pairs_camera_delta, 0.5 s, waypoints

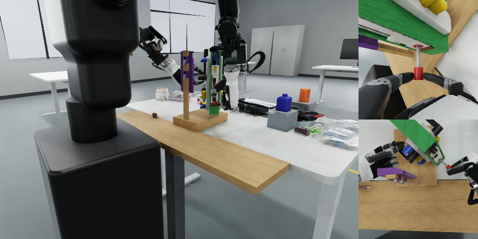R 146 -67 921, -59 43 68, 72 67 20, 13, tips -3 119 202, -4 153 207, -13 120 143, -34 125 145, -52 130 146. L 105 -190 1034, 91 12 -38, 20 69 69, 36, tips 11 107 207, 12 163 212, 20 120 144, 41 126 145, 59 131 145. Camera 348, -1 -95 -30

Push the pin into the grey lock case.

R: position x=+0 y=-4 z=+10 rotation rx=+0.3 ry=+0.0 rz=+0.0 grip=-13 thumb thumb_x=+0 thumb_y=+0 thumb_z=+0 index index_x=+0 index_y=+0 index_z=+0 | L: position x=+0 y=+0 z=+0 rotation rx=+0.0 ry=-0.1 rz=+0.0 grip=+4 thumb thumb_x=+0 thumb_y=+1 thumb_z=+0 index index_x=+0 index_y=+0 index_z=+0 middle middle_x=+0 middle_y=+0 middle_z=+0
